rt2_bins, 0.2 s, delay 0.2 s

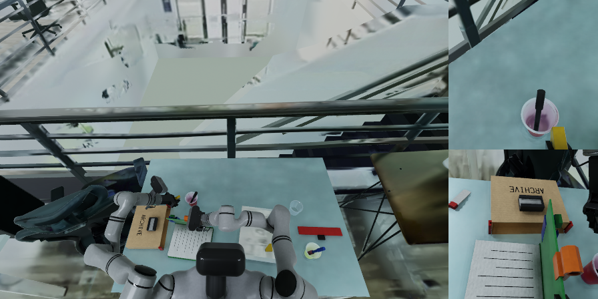R 298 124 191, 23 48 -85, 97 -10 21, 3. L 426 249 167, 37 -46 -81, -79 -61 -1, 13. Camera -72 -48 1233, 62 4 -78, 2 -100 -3

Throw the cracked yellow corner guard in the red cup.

0 127 128 128 128 129 127 255 129 127 127 128 130 130 255
